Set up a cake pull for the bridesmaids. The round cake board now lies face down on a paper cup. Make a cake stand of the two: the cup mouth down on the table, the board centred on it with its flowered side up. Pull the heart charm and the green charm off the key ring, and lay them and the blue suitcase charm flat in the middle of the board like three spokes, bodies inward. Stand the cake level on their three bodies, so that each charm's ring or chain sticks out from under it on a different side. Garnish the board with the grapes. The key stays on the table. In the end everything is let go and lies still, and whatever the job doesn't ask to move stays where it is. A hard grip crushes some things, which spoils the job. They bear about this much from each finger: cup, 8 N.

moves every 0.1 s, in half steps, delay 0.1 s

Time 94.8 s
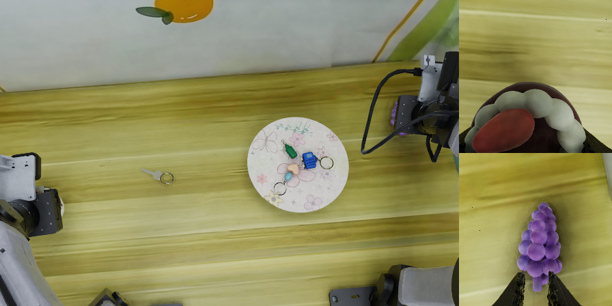C568 R585693345505587548599500488019 L418687297494590543599501513053

L568476489494506495500
L583468493496512498500
L559472492498506500500
L555472490496504500500
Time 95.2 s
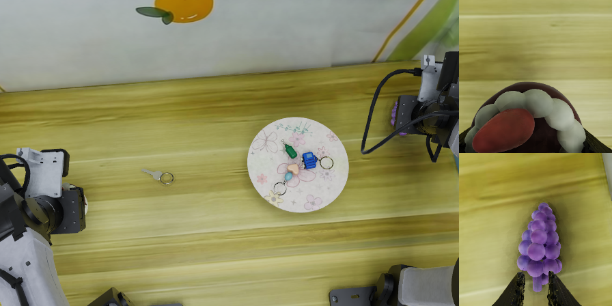C568 R585693345505587548599500488019 L429684298498591542600500505053

L559468492496504500500
L575460498498510500500
L551464498
L547464495500500502500
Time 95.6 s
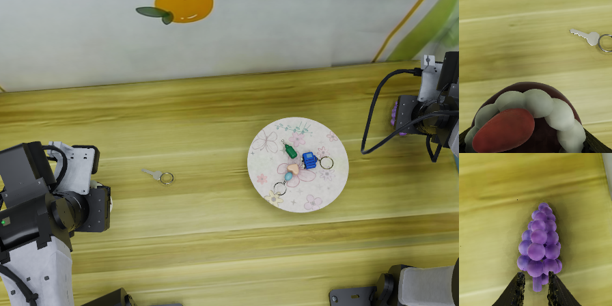C568 R585693345505587548599500488019 L441681298503592540600499495053

L553466494498500502500
L573458498500508502500
L545464497
L541464496502496502500
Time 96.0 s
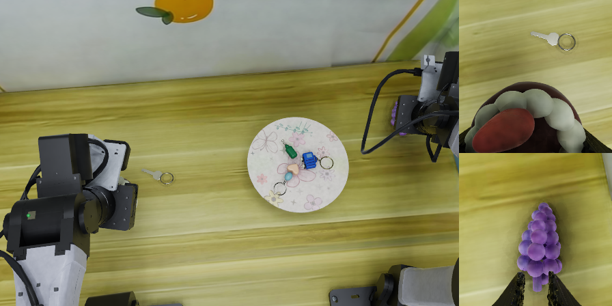C568 R585693345505587548599500488019 L453678298507592538599498486053

L547464497500498502500
L568456502502506502500
L542466503
L538470502500496504500
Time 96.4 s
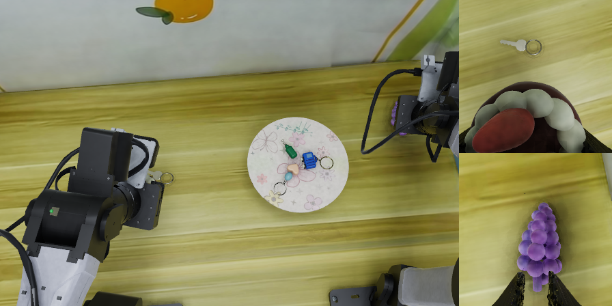C568 R585693345505587548599500488019 L463673298510592538598498479053

L546472503498498504500
L566462505500506504500
L542468507
L540470506504498502500
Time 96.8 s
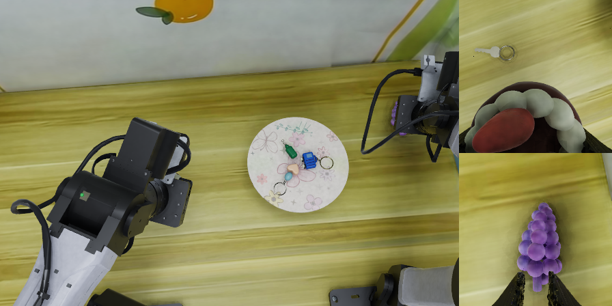C568 R585693345505587548599500488019 L474670299511593535596499473053

L548472505502502502500
L568466507502508502500
L545472509
L545478509504502502500
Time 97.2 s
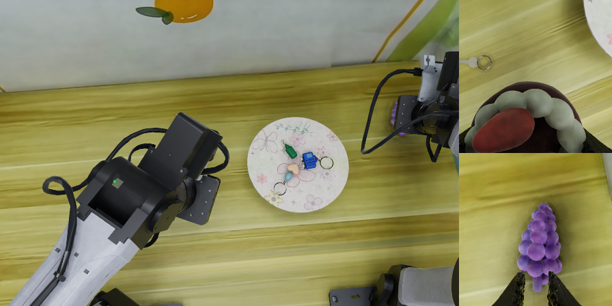C568 R585693345505587548599500488019 L484667299514593534594498467053

L551482510506504503500
L573482510506510503500
L551484514506504501500
L552482518510504499500
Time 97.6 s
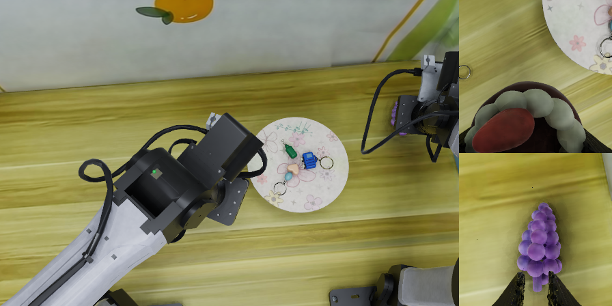C568 R585693345505587548599500488019 L494666298514594531592499460053

L564482521513506495500
L580480523513510495500
L568482526513506493500
L557480528513502493500
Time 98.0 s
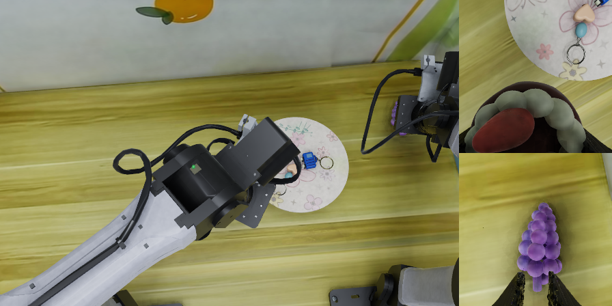C568 R585693345505587548599500488019 L505666298516594530589500453053

L549480526513502493500
L549478526513504493500
L546482523513504493500
L540482523513502493500
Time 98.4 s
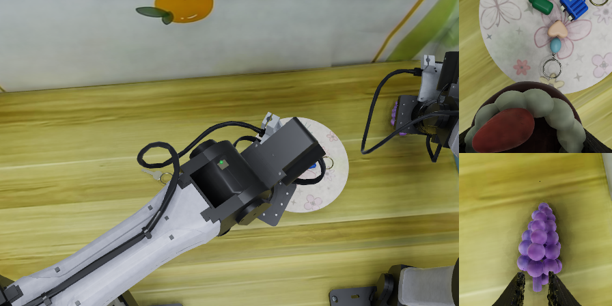C568 R585693345505587548599500488019 L510666299517594531587500451053

L536482522513500493500
L532480524511500493500
L530480523511500493500
L530480521511500493500
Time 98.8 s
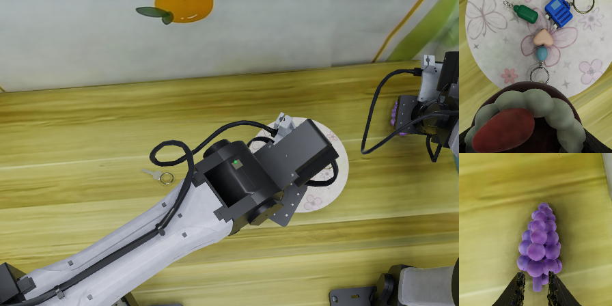C568 R585693345505587548599500488019 L514666299519593531586500449053

L532482520511502493500
L526484519511500493500
L520484520511498495500
L514482520511498495500
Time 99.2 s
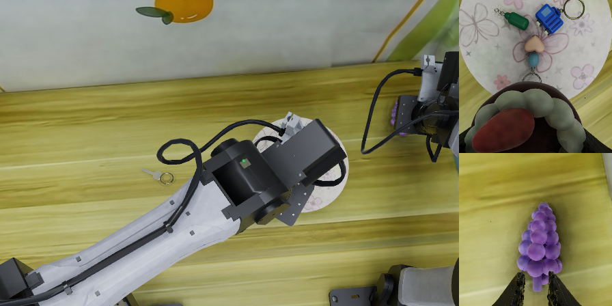C568 R585693345505587548599500488019 L517666299520593531585500448053

L514482520509498495500
L512482519509498495500
L512482519509498495500
L510486517509498495500
L507492513506498497500
